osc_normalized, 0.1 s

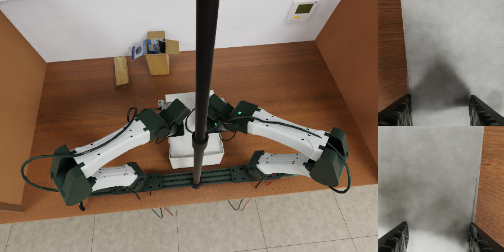R 182 -83 163, 43 16 -89, 11 -99 -13, 52. L 183 74 163, 45 -14 -88, -6 -99 12, 51. Camera -190 34 890, 46 -3 -89, -9 -100 -2

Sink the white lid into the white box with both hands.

[-0.008, 0.004, -0.002, 0.004, 0.005, 0.004, -0.08, 0.000, 0.000, 0.000, 0.000, 0.000, 0.000, -0.07]
